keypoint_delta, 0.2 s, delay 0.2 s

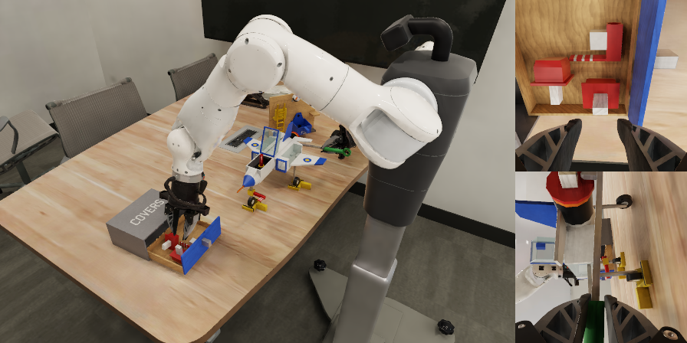R 262 649 1113, -86 5 -51, 9 99 -6, 14. L -205 637 647, -15 95 -29, 88 0 -47, 31. Camera 744, 0 56 83, 100 0 0

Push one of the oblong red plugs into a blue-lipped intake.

R500501500502514499500487500 L499504499505501499497501503
